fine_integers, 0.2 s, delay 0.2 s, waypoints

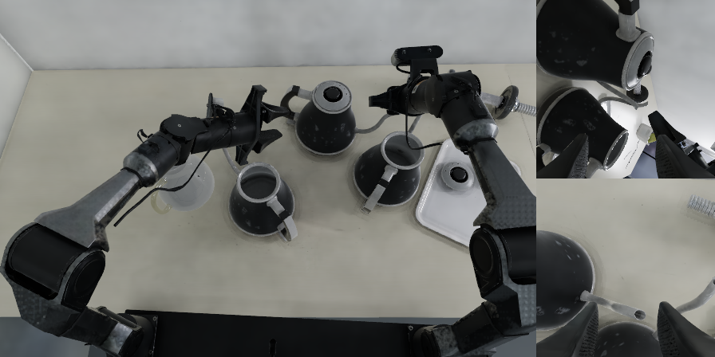R 471 -245 213, 52 4 -85, 8 -100 0, 41. L 399 13 238, 46 -74 -48, 48 -25 84, 46. Camera 4 -2 869, 40 4 -92, 3 -100 -3
47124,-24528,21326,-30044,-1164,-8478,4079,39902,1311,23836,19012,8451,1710,4629

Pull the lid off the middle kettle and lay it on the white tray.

48557,-18508,23083,-29996,-886,-8922,4194,45887,1250,22718,18684,8342,1928,4732
